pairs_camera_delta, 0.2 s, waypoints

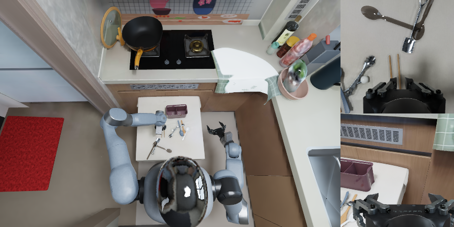R 343 80 1270, -25 -55 80, 96 -27 11, 103. L -80 144 1368, -1 35 94, -100 -6 1, 18. Camera 1416, 1 -35 -94

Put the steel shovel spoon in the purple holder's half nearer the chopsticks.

L: position x=-15 y=+42 z=-29 rotation rx=-0.2 ry=+1.4 rz=+4.1 grip=+5
